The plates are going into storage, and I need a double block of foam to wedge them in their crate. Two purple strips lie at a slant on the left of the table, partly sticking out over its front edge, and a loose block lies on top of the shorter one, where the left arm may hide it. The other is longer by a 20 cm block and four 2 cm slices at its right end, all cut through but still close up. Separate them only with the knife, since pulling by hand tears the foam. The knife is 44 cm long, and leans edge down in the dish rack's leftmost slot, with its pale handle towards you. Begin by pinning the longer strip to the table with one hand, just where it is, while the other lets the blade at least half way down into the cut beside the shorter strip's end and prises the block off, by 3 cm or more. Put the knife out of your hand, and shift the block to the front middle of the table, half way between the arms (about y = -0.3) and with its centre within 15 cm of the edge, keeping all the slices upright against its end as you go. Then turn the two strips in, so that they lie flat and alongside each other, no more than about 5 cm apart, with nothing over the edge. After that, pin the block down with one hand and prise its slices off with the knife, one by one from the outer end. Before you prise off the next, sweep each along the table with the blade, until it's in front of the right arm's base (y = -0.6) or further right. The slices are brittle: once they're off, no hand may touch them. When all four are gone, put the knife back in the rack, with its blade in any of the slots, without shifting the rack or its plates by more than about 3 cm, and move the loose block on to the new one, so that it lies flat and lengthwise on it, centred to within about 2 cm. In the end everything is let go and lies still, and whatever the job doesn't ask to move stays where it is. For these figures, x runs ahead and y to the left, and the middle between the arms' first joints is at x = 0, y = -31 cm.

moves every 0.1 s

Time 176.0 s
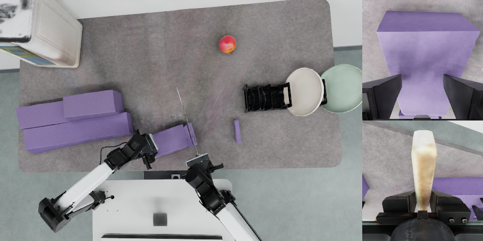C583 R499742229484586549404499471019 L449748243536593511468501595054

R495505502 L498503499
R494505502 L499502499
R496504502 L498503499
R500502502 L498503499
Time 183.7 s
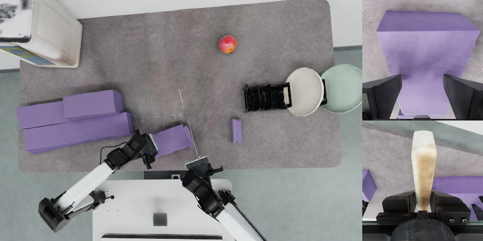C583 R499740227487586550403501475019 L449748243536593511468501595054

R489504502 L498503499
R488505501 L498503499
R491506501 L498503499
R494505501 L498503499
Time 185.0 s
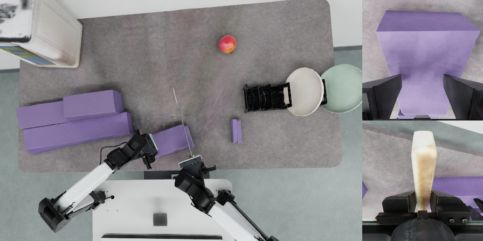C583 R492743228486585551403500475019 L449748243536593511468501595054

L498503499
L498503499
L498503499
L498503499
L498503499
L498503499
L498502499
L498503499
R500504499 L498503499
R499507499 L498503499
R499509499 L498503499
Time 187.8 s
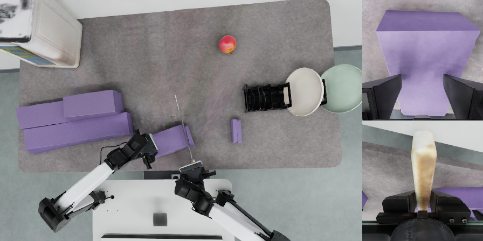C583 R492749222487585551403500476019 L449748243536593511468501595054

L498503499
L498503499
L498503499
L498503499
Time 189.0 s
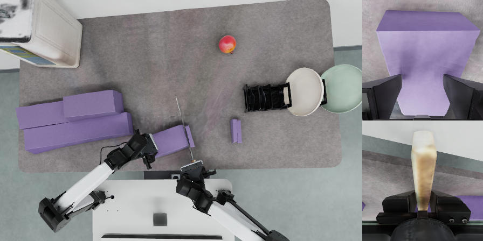C583 R493757222487586550403500475019 L449748243536593511468501595054

R506512504 L498503499
R510504504 L498503499
R517500505501502500490 L498503499
R523501505500504500490 L498503498
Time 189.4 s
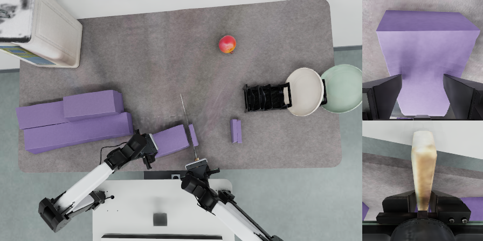C583 R498759224487585552402499478019 L449748243536593511468501595054

R531502504499509499490 L498502499
R535502503499513499490 L498503499
R538502500499509499490 L498503499
R538501498499504499490 L498503499
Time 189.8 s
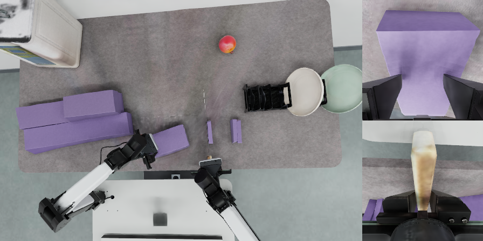C583 R512759226495584553400499494019 L449748243536593511468501595054

R536501495499498499490 L498502499
R533502494499494499490 L498503499
R529502495498491499490 L498503499
R524501497499490500490 L498503499
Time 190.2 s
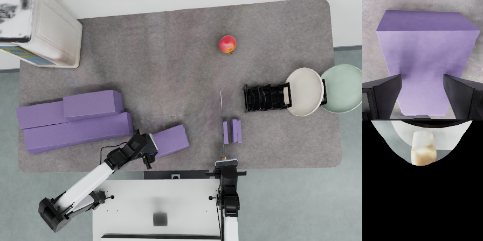C583 R528760224498586551400500496019 L449748243536593511468501595054

R516499501501491501490 L498503499
R510496504502491502490 L498503499
R494485505503493502490 L498503499
R482476504503495501490 L498503499
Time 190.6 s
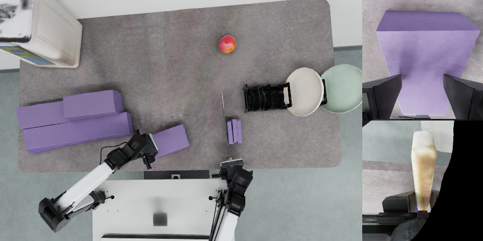C583 R531758224496586551401502489019 L449748243536593511468501595054

R477460502502498503490 L498503498
R480449499501501503490 L498503498
R471454501501500503490 L498503499
R460465501500498503490 L498503499
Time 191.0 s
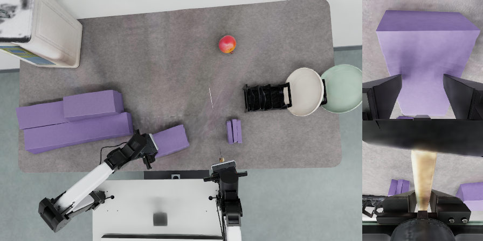C583 R521741225493585553402502482019 L449748243536593511468501595054

R458484502498498504490 L498503499
R463494505499500503490 L498503499
R465498507501500502490 L498503498
R463496509502499503490 L498503499
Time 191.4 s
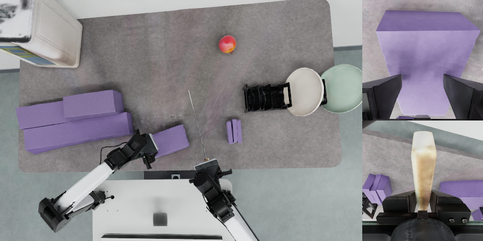C583 R506740225489586549403501476019 L449748243536593511468501595054

R465496509502498503490 L498503499
R469497508502498502490 L498503499
R475496507502499502490 L498503498
R486496506 L498502499
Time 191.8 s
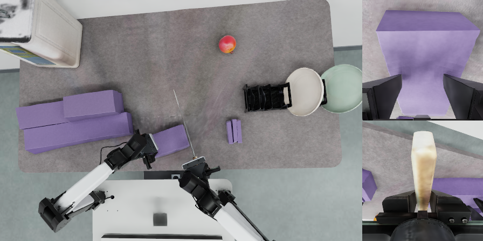C583 R495740227485586549404500471019 L449748243536593511468501595054

R490499505 L498503499
R490503504 L498503499
R489504503 L498503499
R491504503501500501490 L498503498
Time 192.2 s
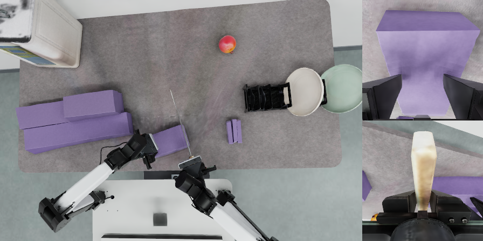C583 R492741227485586549404499471019 L449748243536593511468501595054

R493504503 L498503498
R493504502 L498503499
R493504502 L498503499
R494504503 L498503499
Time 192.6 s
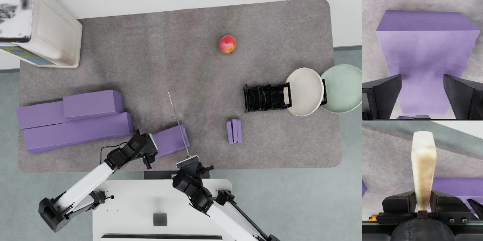C583 R489743227484586549404499470019 L449748243536592511468501595054

R496502503 L498503498
R499500502 L498503498
L498503499
L498503499
L498503499
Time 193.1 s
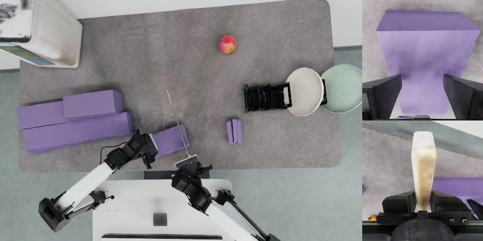C583 R488743228484586549404499471019 L449748243536592511468501595054

L498503498
L498503499
L498503499
L498503498
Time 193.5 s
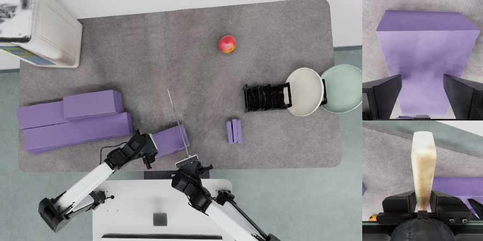C583 R489743228484585550404499471019 L449748243536592511468501595054

L498503498
L498503499
L498503499
L498503498
L498503498
R500503500 L498503499
R499506500 L498503499
R499509500501500500490 L498502499
R499509500 L498503498
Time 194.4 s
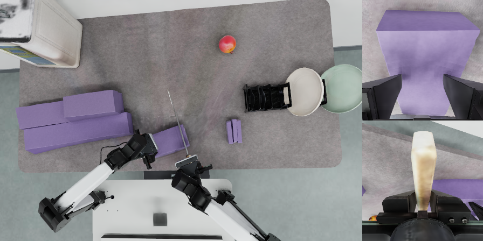C583 R488746228484585550404499471019 L449748243536592511468501595054

R500505497 L498503498
R500502493 L498503499
R500502491 L498503498
R501502490 L498503498
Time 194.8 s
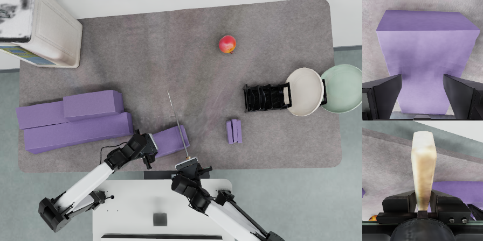C583 R488747226485584552404500472019 L449748243536592511468501595054

R501502492 L498503499
R501502492 L498503499
R500503491 L498503498
R500503491 L498503498
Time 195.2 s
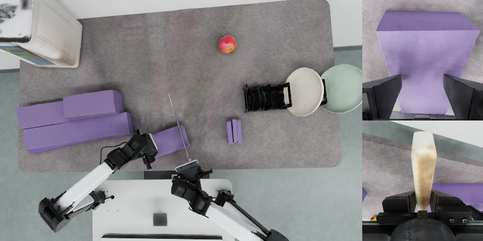C583 R489747224485584552404500473019 L449748243536592511468501595054

R501505493 L498503499
R501507496 L498503498
R501507497 L498503498
R500504497 L498503499
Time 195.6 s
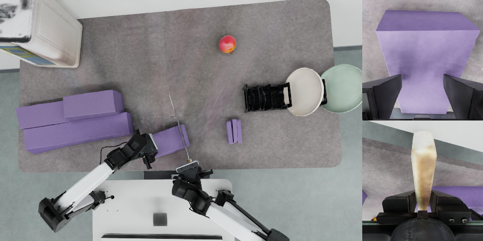C583 R489749223485584552404500472019 L449748243536592511468501595054

R499502498 L498503499
R499501498 L498503498
L498503498
L498503498
L498503498
L498503499
L498503499
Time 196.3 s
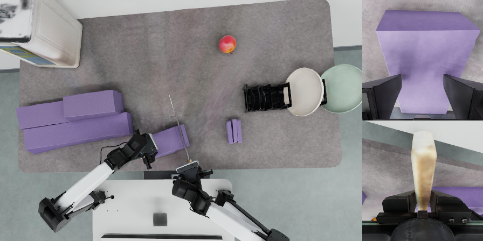C583 R489749223485584551404500472019 L449748243536592511468501595054

L498503498
L498503498
L498503499
L498503499
L498503498
R500509500 L498503498
R500518500 L498503499
R499522500 L498503498
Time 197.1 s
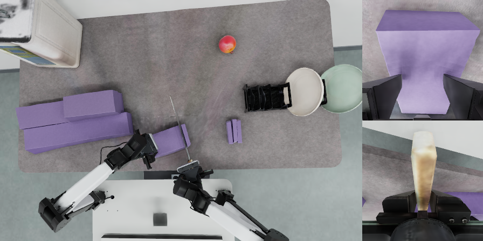C583 R490754222485585550404500472019 L449748243536592511468501595054

R498521502 L498503498
R503512504 L498503498
R508504506 L498503498
R515499508502502500490 L498503498
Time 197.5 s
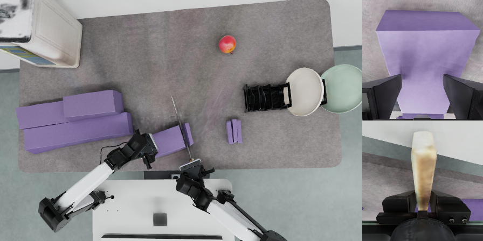C583 R492759223484585550404499471019 L449748243536592511468501595054

R519500507502503499490 L498503498
R525500506501509499490 L498503498
R531500506501515499490 L498503498
R535500505501515499490 L498503498
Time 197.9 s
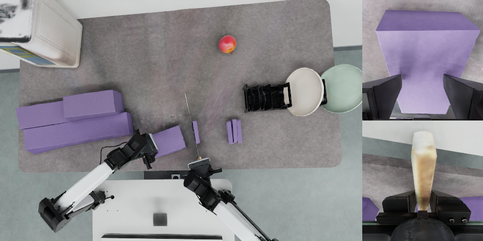C583 R501759225489585552402498483019 L449748243536592511468501595054

R538500503501514498490 L498503498
R538500501500507498490 L498503498
R537500498 L498503498
R535500497500496498490 L498503498
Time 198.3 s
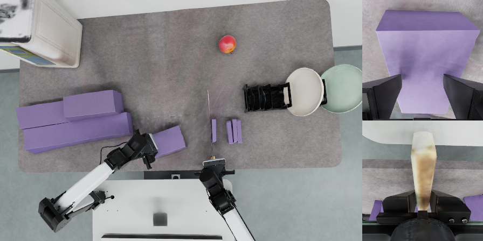C583 R516759226495585553400498494019 L449748243536592511468501595054

R533501496500494498490 L498503498
R528501497500493499490 L498503498
R523500499500493499490 L498503498
R516498502501493500490 L498503498
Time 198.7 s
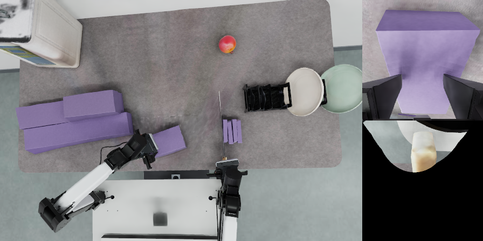C583 R528760224496586551400499493019 L449748243536592511468501595054

R513497504502494500490 L497503498
R498483504503495501490 L498503498
R486470504503497500490 L498503498
R486454503 L498502498
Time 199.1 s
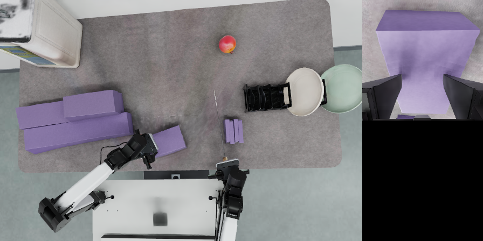C583 R527753225493585552401501485019 L449748243536592511468501595054

R494444500500503502490 L498503498
R504445510500503502490 L497503498
R509452519500502501490 L498503498
R515473528 L498503498
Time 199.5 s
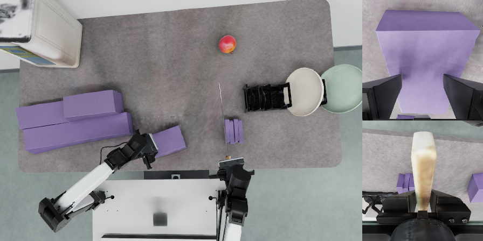C583 R529734230495585552401501490019 L449748243536592511468501595054

R517488532502500501490 L498502498
R518495534502500501490 L498502498
R511493527503500501490 L498503498
R512492529504500501490 L497503498
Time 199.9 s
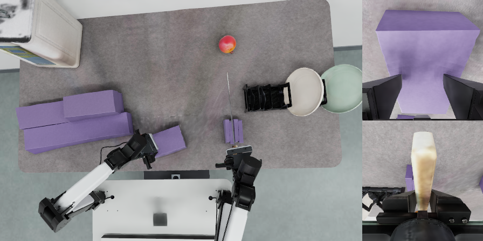C583 R536733239496586550400501491019 L449748243536592511468501595054

R515493532503500501490 L498502498
R520493537504500500490 L498502498
R513493527504500500490 L498502498
R512494527504500501490 L498502498
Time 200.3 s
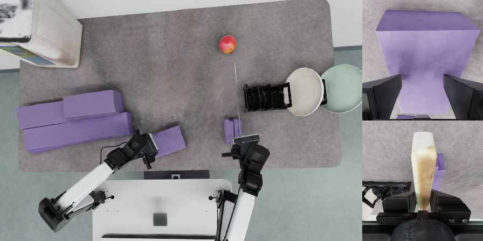C583 R542733249498586551400502493019 L449748243536592511468501595054

R515494532 L498503498
R520494538503500501490 L498502498
R513493528503500500490 L497502498
R512494527503500500490 L498503498
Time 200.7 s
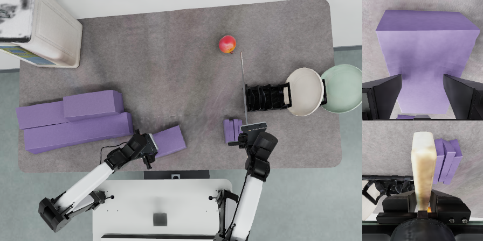C583 R549733259499586551400502494019 L449748243536592511468501595054

R515494529 L498503498
R517495530503501501490 L498502499
R514495525503501501490 L497502498
R507495517503500501490 L497503498
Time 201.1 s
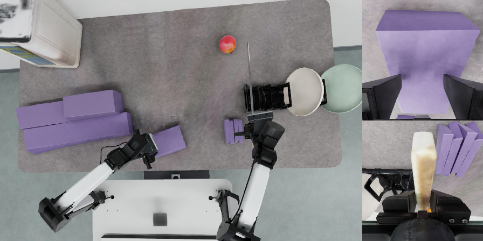C583 R554733268500586551400503495019 L449748243536592511468501595054

R504500513 L498503498
R503504511 L498503498
R504505512503500501490 L497502498
R503504511 L498502498
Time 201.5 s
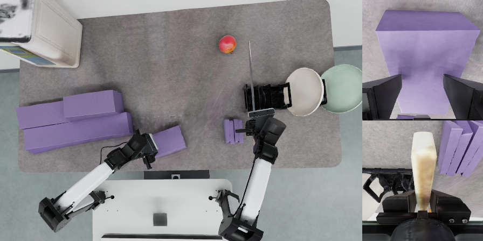C583 R556735271500586551400503495019 L449748243536592511468501595054

R502504509 L498502499
R501504508 L498502498
R501505507 L498502498
R501505507 L498502498
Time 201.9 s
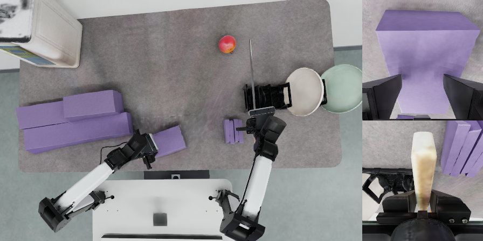C583 R557737272500586551400503495019 L449748243536592511468501595054

R501503506 L498502498
R500500505 L497502499
R498499504 L498502498
R498499504 L498502498
R498499504 L498502498
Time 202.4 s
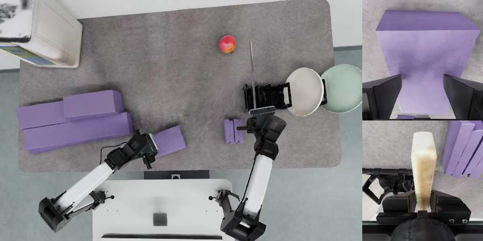C583 R558738273500586551400503495019 L449748243536592511468501595054

R498499504 L497502498
R498499503 L497502498
R499499502 L498502499
L498503498
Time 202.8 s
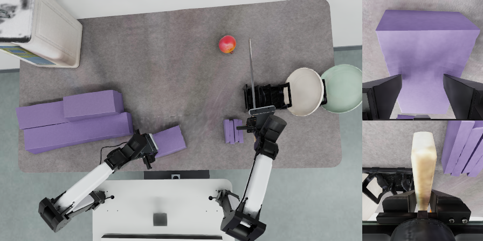C583 R557738274499585552400502494019 L449748243536592511468501595054

L497502498
L498502498
L498503498
L498502498
L498502498
R502511501 L497503498
R505522501501499500490 L498503498
R504529499 L498502498
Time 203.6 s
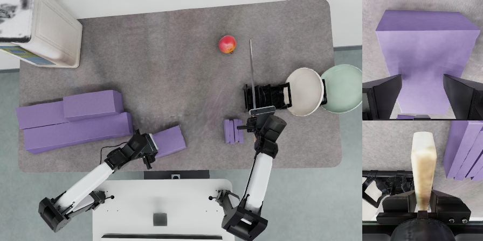C583 R558743274498585553400501495019 L449748243536592511468501595054

R502527499 L497502498
R500523501 L497502498
R499522501 L498502498
R499519500 L498502498
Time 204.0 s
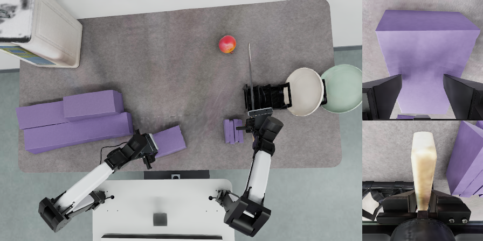C583 R558752274498585553400501495019 L449748243536592511468501595054

R499516500 L497502498
R500509500501499499514 L498502498
R499504499500499499513 L498502498
R499502498500499499510 L497502498
